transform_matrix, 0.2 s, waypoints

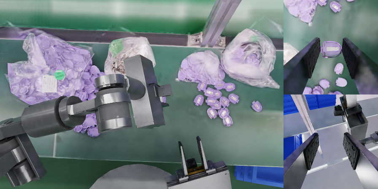R 309 -128 153, 78 26 57, -32 95 0, 40. L 436 -55 98, 9 -37 -93, -97 -24 0, 33. Camera 263 -8 1041, 19 1 -98, 5 -100 0
right matrix: 0.544 -0.316 0.777 0.309 0.180 0.949 0.260 -0.128 -0.819 -0.001 0.573 0.153; gripper: 0.040
left matrix: 0.223 -0.971 0.088 0.436 -0.899 -0.240 -0.367 -0.055 0.377 0.003 -0.926 0.098; gripper: 0.033

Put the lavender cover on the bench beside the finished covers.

right matrix: 0.543 -0.310 0.780 0.307 0.175 0.951 0.256 -0.142 -0.821 -0.003 0.570 0.153
left matrix: 0.222 -0.971 0.086 0.440 -0.899 -0.238 -0.368 -0.087 0.378 0.005 -0.926 0.030; gripper: 0.026
